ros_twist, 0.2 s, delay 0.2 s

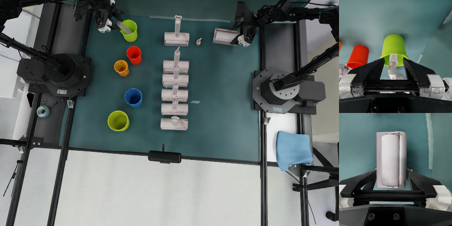R 251 -270 29, 3 49 -87, 100 -7 0, 65. L 228 248 93, 2 -45 -89, 100 -1 3, 40. Camera -315 -9 901, 20 1 -98, 8 -100 1

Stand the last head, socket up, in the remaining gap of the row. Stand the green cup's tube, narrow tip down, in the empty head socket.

right_twist: {linear: {x: 0.000, y: 0.000, z: 0.000}, angular: {x: 0.00, y: 0.00, z: 0.00}}
right_gripper: {position: 0.021}
left_twist: {linear: {x: 0.001, y: -0.003, z: -0.001}, angular: {x: 0.00, y: 0.00, z: 0.00}}
left_gripper: {position: 0.000}
